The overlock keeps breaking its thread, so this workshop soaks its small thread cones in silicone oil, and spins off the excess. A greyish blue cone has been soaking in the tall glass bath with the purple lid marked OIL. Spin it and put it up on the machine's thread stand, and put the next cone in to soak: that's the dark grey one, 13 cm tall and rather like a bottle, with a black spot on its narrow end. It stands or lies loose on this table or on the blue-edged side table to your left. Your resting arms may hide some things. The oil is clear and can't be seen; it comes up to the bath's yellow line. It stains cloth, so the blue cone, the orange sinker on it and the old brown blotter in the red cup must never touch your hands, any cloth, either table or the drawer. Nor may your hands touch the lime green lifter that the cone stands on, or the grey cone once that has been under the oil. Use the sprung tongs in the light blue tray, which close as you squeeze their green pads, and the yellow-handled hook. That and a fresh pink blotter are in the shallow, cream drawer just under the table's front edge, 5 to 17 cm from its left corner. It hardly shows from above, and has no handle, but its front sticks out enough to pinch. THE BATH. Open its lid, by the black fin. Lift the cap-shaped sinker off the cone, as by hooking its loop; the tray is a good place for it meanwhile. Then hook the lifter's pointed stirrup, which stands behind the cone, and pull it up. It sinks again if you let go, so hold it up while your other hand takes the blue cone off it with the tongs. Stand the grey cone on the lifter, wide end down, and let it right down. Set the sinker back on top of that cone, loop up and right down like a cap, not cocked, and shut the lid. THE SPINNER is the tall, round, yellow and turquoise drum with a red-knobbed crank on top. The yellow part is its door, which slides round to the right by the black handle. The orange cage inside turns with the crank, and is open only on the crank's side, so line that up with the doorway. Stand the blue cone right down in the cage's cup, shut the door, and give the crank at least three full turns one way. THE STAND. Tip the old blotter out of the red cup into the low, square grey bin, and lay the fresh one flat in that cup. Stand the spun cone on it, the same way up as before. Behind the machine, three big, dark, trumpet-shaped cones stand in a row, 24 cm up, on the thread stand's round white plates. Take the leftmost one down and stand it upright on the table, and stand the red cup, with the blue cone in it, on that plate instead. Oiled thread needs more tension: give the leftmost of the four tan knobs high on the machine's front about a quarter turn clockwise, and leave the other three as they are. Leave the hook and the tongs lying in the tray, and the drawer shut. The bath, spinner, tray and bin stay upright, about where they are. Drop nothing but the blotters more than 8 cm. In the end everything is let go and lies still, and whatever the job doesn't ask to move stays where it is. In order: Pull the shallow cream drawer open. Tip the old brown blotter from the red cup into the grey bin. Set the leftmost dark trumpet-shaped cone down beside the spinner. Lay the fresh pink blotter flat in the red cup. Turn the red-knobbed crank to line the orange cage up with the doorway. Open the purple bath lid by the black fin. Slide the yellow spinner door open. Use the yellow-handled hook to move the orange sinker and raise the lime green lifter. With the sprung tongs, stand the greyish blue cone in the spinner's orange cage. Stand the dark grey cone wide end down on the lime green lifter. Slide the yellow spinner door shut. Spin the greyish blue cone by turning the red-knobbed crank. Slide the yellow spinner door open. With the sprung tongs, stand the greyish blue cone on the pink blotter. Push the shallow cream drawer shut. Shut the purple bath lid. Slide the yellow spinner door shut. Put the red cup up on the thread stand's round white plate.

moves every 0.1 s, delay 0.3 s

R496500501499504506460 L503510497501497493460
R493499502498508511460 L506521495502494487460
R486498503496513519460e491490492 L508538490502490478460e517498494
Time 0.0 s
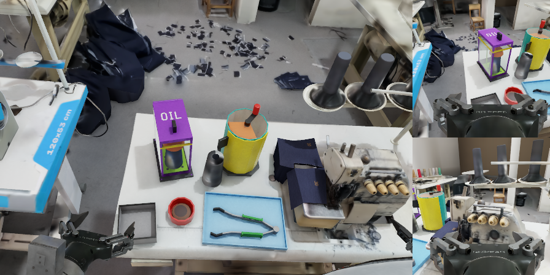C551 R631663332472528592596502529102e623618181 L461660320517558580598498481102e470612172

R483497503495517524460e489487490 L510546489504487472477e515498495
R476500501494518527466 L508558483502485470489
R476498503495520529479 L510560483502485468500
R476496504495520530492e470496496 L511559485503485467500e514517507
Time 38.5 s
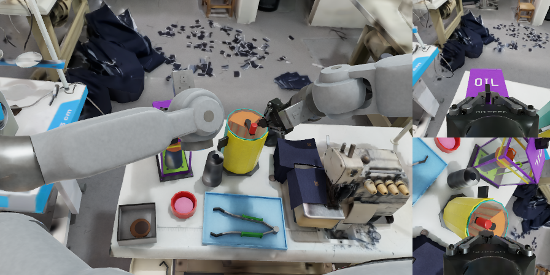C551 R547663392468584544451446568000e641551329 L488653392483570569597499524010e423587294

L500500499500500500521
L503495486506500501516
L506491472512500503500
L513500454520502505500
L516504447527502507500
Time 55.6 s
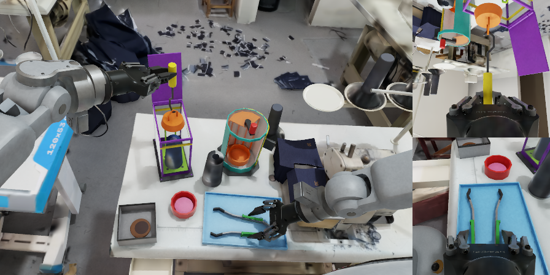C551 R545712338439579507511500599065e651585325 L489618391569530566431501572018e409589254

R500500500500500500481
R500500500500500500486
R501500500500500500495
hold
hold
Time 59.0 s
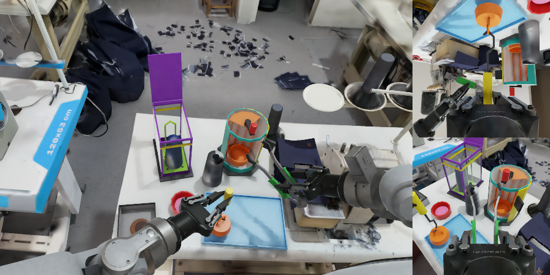C551 R560668351452572550572500569050e678577299 L525663336569529566431501572018e409591243

L498514501
L496513502
L492508506
L491503509
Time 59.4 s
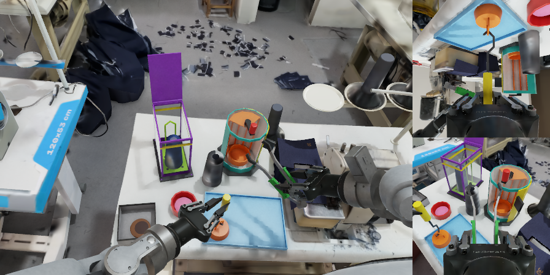C551 R560668351452572550572500569050e678577299 L525670336569530566431501572018e411596242

L491495510
L491490509
L496478505
L500467502
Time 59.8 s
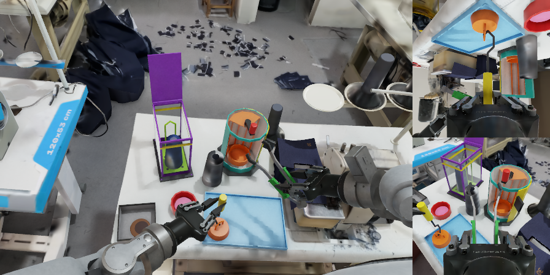C551 R560668351452572550572500569050e678577299 L522672338569530566431502572018e411597243

L502476500
L502491500
hold
hold
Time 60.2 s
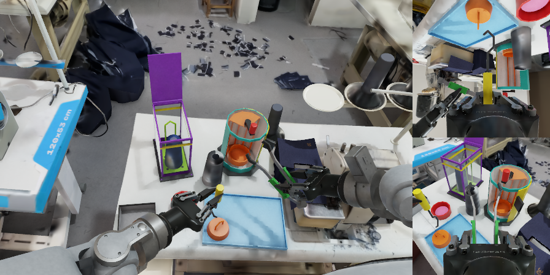C551 R560668351452572550572500569050e678577299 L521664340569530566431501572018e409591243

hold
L498491511
L496482522498500499490
L494467537499500498490
L492461546498500499490
L484458552499501498490
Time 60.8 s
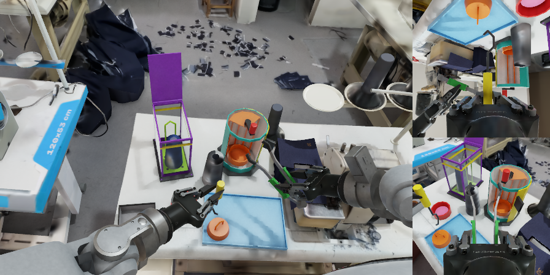C551 R560668351452572550572500569050e678577299 L520661342569531566430503572018e409589244

L478457553500501497490
R489499501498500499500 L469463554500501497490
R477497502497501497500 L466464553500502496490
R461492505496501496500 L460471556500501497490
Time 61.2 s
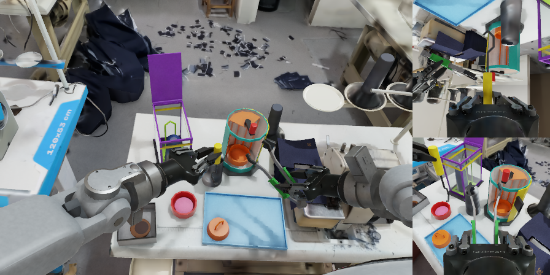C551 R560668351452572550572500569050e677577301 L516646360571531563432509573018e409589247

R451490504495500495500 L459474558502501498490e511532522
R443487507495500495500e445509552 L459484561503502501490e516536532
R440488507494501495500e438509549 L458491563504503504490
R438489507493501495500 L457498565504503506490
